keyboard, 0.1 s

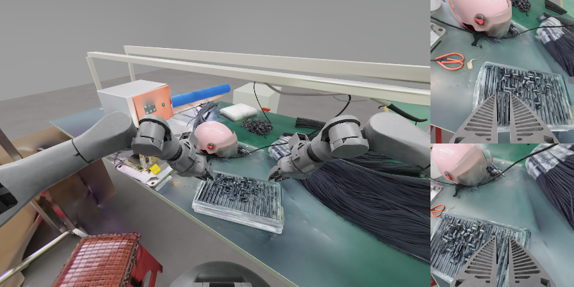R 232 492 504, -20 86 47, 97 23 0, 22. L -26 483 499, 37 83 42, 93 -30 -24, 23. Base. Camera 617, 0 54 84, 100 0 0

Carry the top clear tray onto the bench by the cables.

R> d7 f12 w3 k5 e2 j1 x1 L> a6 f10 w13 k5 e1 j2 x1
